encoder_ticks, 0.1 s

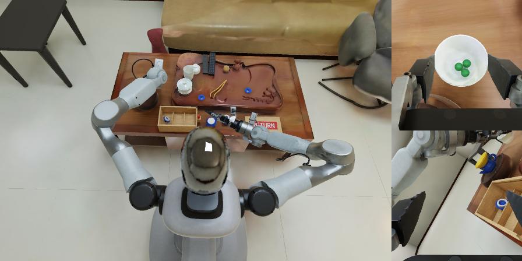R joints -130 -27 72 115 140 6 -38, 467 -21 209, 41 91 4, 48 -18 -86, 85. L joints 133 55 -93 -68 -126 35 -40, 777 300 114, 64 20 -74, 2 -97 -25, 54. Camera -157 22 1176, 47 1 -88, 4 -100 1
572,1738,2864,3353,3640,2116,1619,85,3566,2677,995,1271,619,2442,1593,54

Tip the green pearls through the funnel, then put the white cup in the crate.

572,1738,2864,3353,3640,2116,1619,85,3509,2660,1066,1250,706,2476,1726,48
